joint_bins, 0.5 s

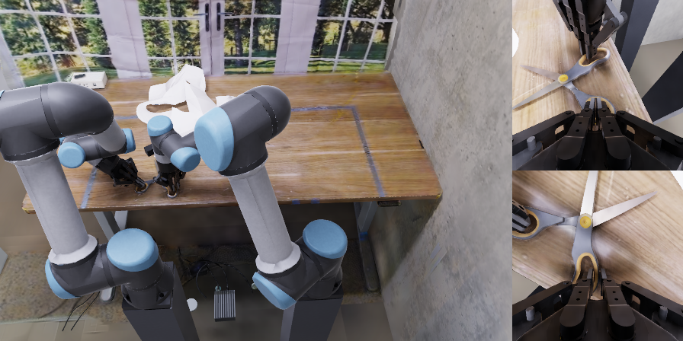R joints -142 -62 109 -137 -90 4, 367 199 25, 0 0 -100, 54 -84 0, 9. L joints -166 -67 124 -121 -129 127, 383 323 29, -17 -68 -71, -97 25 0, 2. Camera -543 -37 1143, 65 -4 -76, -6 -100 0

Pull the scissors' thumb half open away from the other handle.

128 128 128 128 128 128 1 128 130 124 133 130 134 3
